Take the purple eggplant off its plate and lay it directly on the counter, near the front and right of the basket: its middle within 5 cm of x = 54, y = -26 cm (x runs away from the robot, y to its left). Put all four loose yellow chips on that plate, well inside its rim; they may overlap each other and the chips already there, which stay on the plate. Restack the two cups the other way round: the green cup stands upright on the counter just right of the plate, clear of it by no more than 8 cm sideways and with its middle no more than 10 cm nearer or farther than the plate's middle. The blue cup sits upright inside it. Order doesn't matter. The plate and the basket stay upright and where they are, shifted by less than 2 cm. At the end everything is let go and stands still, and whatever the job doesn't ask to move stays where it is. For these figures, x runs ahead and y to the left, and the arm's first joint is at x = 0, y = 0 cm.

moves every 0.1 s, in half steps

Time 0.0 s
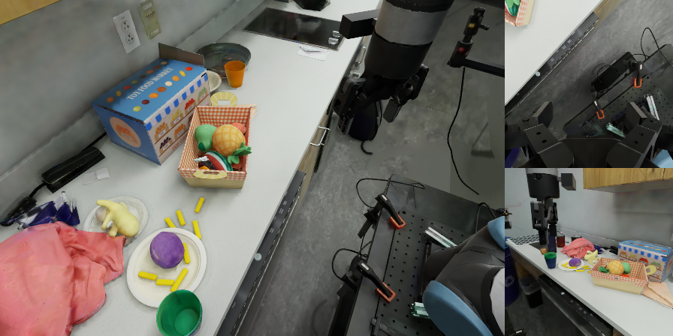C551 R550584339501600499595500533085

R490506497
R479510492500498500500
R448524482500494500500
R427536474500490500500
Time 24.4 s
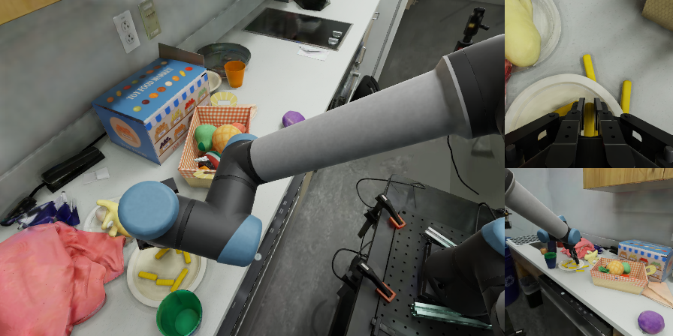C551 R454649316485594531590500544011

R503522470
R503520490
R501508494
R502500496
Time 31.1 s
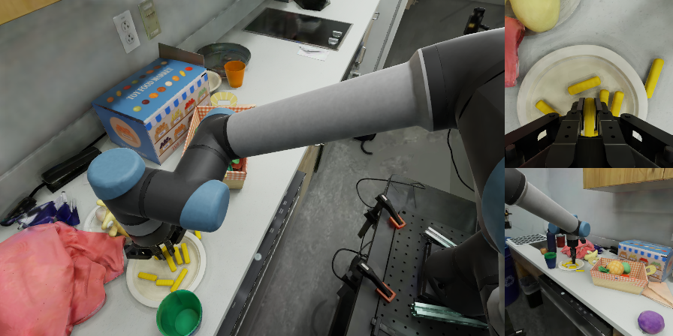C551 R451651309500600500586500552011

R500510500
hold
hold
R500502500500500500514
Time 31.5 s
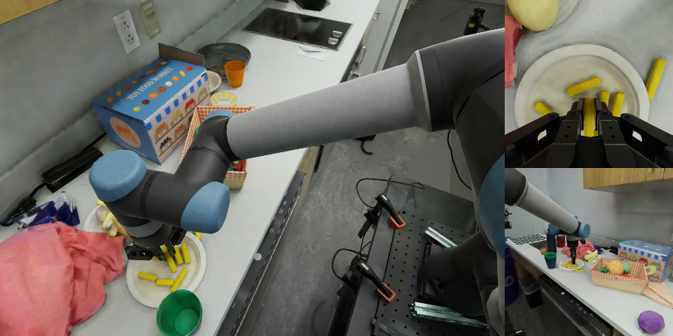C551 R451652309500600500586500552011

R500502500500500500511
R500488500500500500511
R500474500
R505458511500504500500
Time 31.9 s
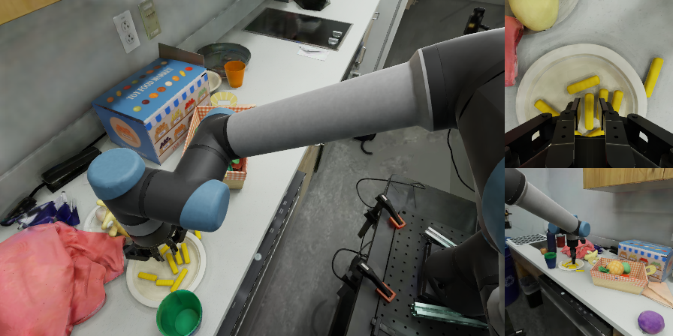C551 R452650309500600500586500552022

R511448525502508502500
R529458557506516503500
R542474582509520505500
R551490597511524505500
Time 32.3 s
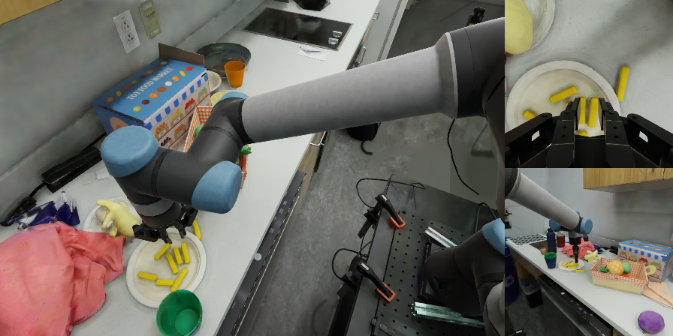C551 R457645318499600503590499543022

R549490593511524505500
R536490570509520505500
R526490549504514504500
R511490523502506504500
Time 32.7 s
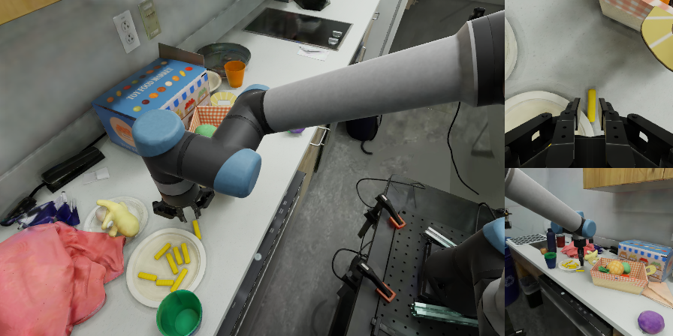C551 R463645330498600507594499533022

R505492511
R500492504
R500492504
R500492504
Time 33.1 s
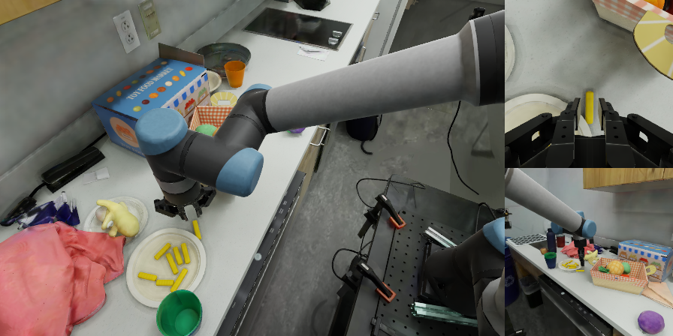C551 R464645330498600508594500533022

R500492504
R500494502
R500496502
hold
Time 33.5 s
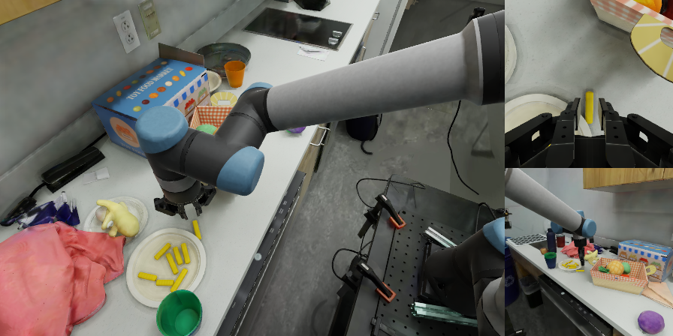C551 R464644331497600508594500533022

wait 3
R500514502500500500506
R498530502500500500506
R496548504500500500505
R496556504
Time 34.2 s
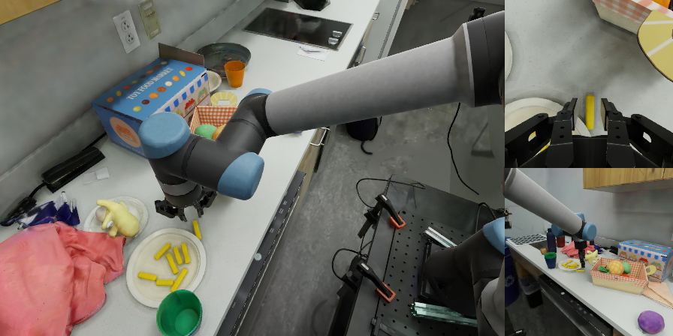C551 R463649331496600508594501533028

R498552504
R500544502
R500526500
R502518500
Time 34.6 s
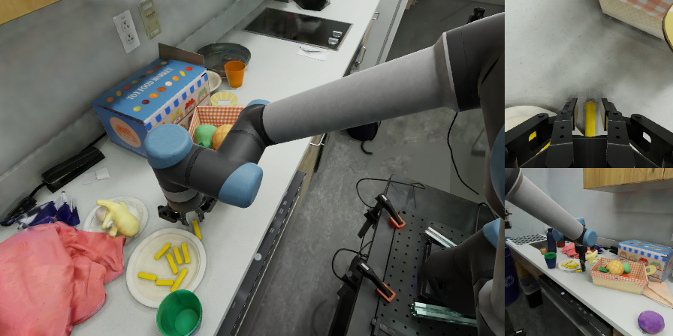C551 R463654332496600508594501533027

R502510500
R500510500
R500508500
R500508500
R500504500
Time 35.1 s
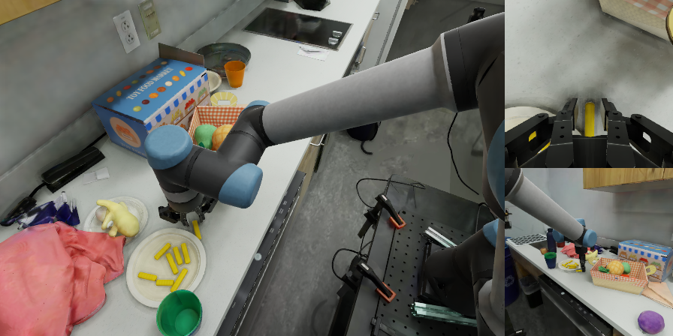C551 R463655332497600508594500533027

hold
hold
hold
hold
R500500500500500500472
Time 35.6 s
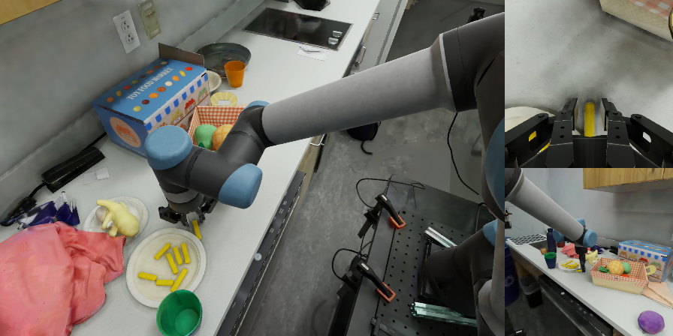C551 R463655332497600508594500533027

R500500500500500500472
R500500500500500500473
R500500500500500500488
R505496505500500500489
R512492513500500498489
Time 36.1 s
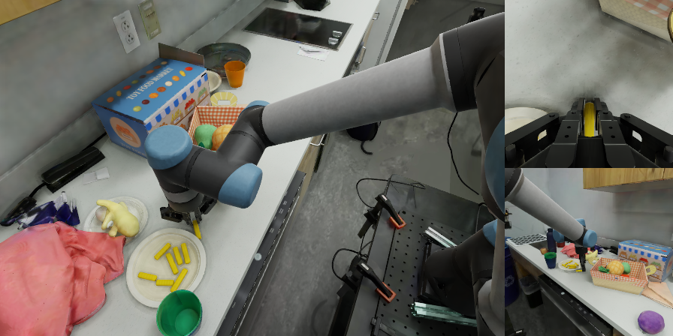C551 R463655332497600508594500533011

R511462509
R508434499
R490420483500492502490
R478428470500486502490
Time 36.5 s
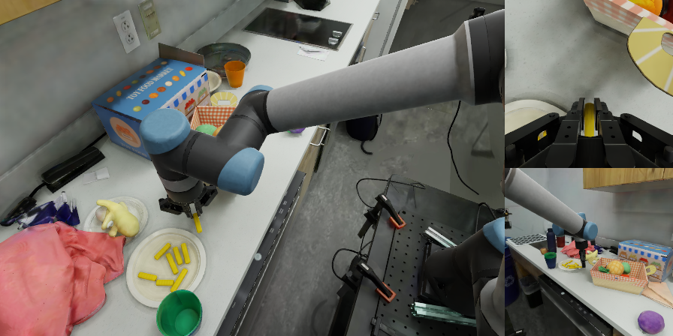C551 R465647332498600508594499533011

R451456443500470502490
R435476425500460502490
R417494411500448502490
R417498407500448502490
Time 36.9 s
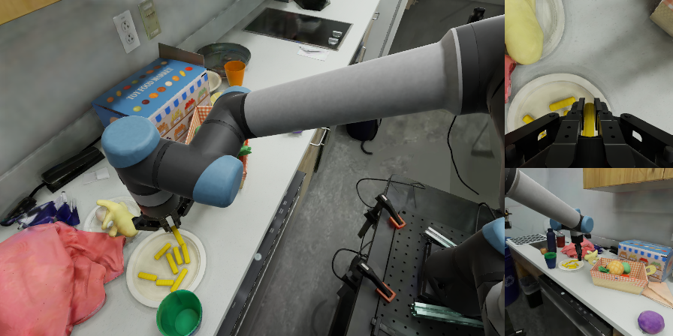C551 R452642319496600507582500557011

R422504414500452500490
R433508423500458500490
R456528449500472500490
R474544467500484500490
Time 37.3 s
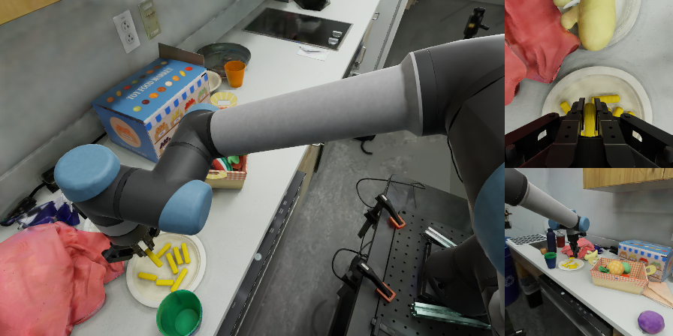C551 R441645308494600506567500575011

R492550487
R497544490
R501526494
R499512494
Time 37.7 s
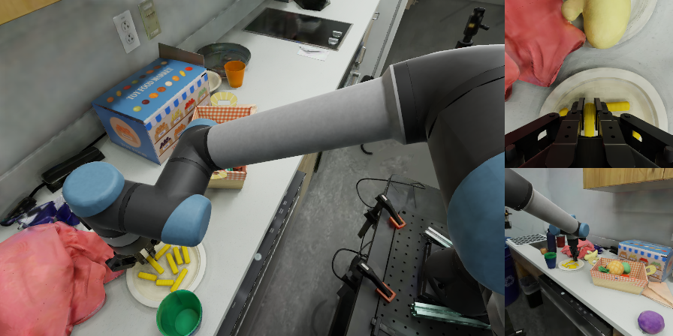C551 R441652307494600506566500575011

R502502496
R502502496
R502502496
R502500496
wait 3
R500498498500500500514
R500498498500500500511
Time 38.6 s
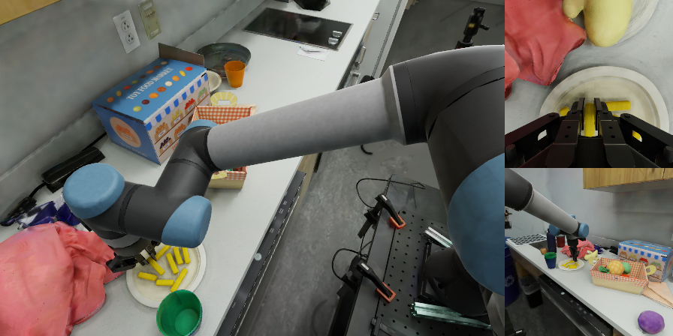C551 R441652307494600506565500576011

R500484498500500500511
R500470500
R501438494500506500500
R503412490498512498500
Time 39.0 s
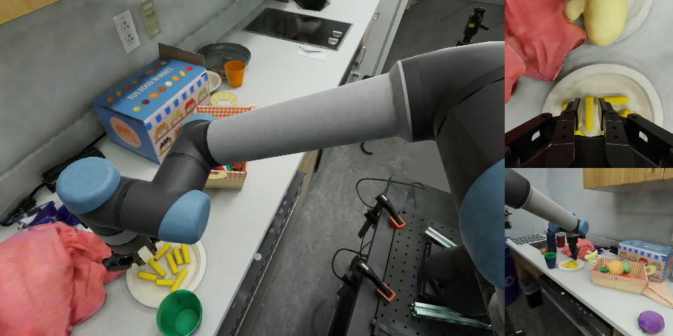C551 R441646306495600505567499574022

R511404471497532492500
R517412456497548488500
R523424439500566484500
R525424435502570482500
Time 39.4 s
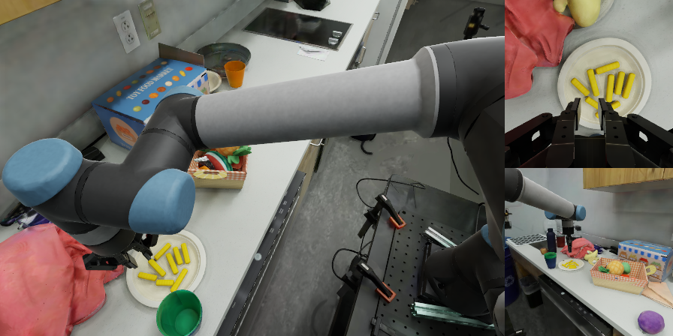C551 R445632298505600504586493550022

R531436422504566483500
R534448411504556485500
R539476401503536492500
R539488399502520496500
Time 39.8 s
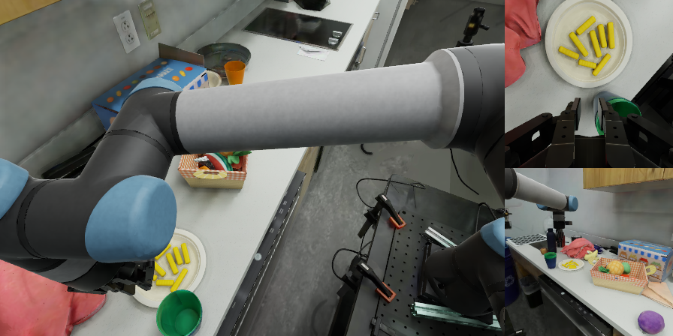C551 R451625281515599503597485521022

R531500422500506500500
R520498447
R508496479
R505494489
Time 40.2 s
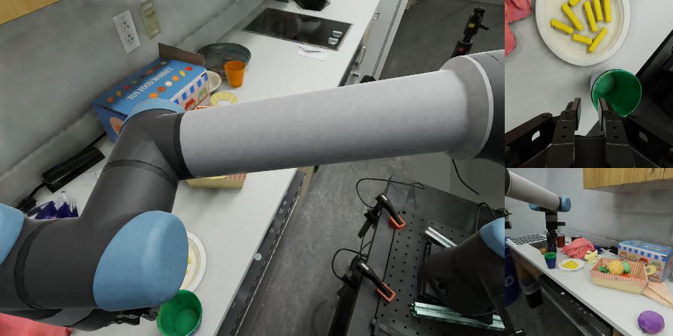C551 R455626272516599502597484519022

R500494500
R500494500
R500494500
R500494500
R500496500
hold
